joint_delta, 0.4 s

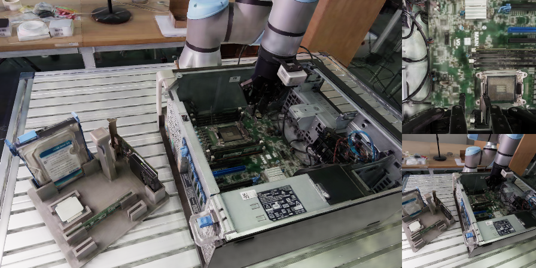R joints 72 -104 140 -125 -90 -197, 334 35 104, -1 0 -100, 0 -100 0, 25. Camera 751 -300 512, -64 29 -71, 31 94 11

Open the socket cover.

R496472472555498496501
